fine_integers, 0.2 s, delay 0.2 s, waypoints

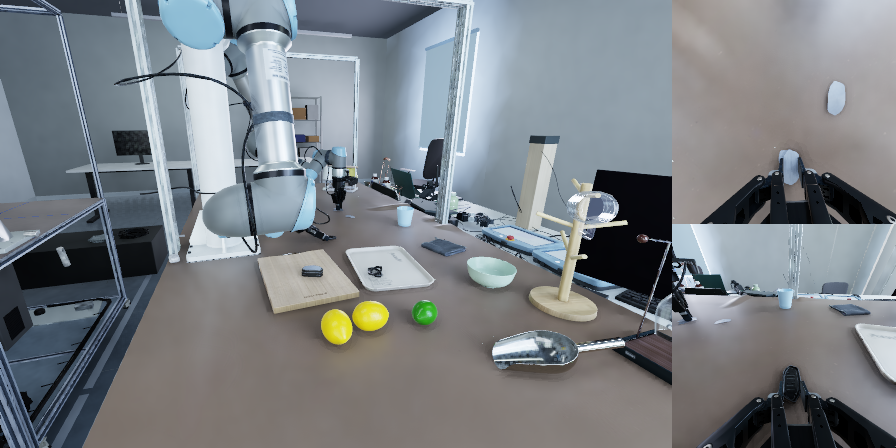R 383 -65 16, 81 13 -57, 15 -99 -1, 29. L 585 351 20, 0 0 -100, -72 -69 0, 25. Camera 49 -1247 464, 29 91 -31, 95 -31 0
38275,-6475,1592,-27087,-2057,-14183,2918,58453,35145,2050,28892,-12272,24,2458

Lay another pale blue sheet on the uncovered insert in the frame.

38359,-6521,1623,-27110,-2089,-14219,11,58474,35231,4471,28889,-12348,-12,15
